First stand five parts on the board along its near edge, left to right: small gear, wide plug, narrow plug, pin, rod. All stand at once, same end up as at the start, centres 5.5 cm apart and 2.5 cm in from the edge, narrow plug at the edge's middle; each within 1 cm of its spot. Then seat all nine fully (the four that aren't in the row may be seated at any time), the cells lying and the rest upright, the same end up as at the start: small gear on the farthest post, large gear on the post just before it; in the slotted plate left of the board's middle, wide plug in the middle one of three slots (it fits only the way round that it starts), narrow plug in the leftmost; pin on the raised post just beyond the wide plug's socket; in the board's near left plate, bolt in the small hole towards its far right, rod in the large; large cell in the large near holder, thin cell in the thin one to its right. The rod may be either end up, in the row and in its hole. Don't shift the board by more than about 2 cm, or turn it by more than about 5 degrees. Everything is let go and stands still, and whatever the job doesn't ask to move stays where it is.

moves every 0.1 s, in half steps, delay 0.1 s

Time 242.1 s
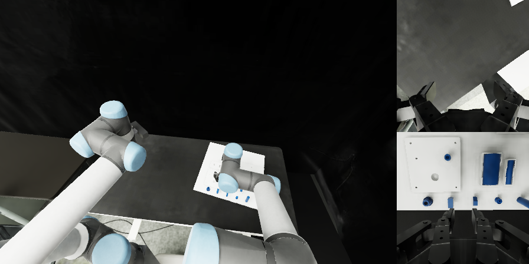C545 R542712362500600499595500470028 L429662367500600502571502430085

R638498458
R622514463
R603524467
R560534479
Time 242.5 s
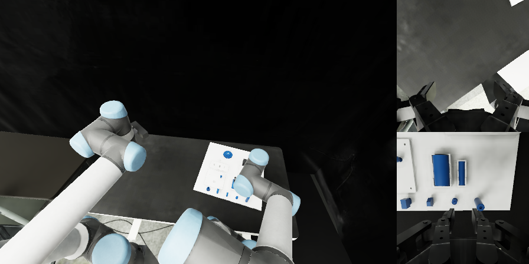C545 R565713355500600499595500470028 L429662367500600502571502430085

R533534489
R506522497
R504510498
hold
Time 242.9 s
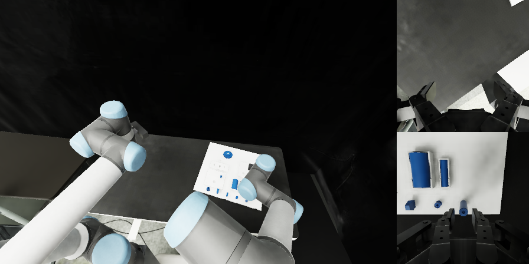C545 R571718353500600499595500470028 L429662367500600502571502430085

hold
R488484503
R475466508
R428460524
R390468536
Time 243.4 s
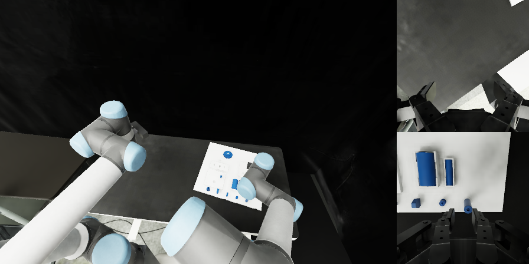C545 R568715354500600499595500470028 L429662367500600502571502430085

R357484545
R353492547
R349508549
R349516549
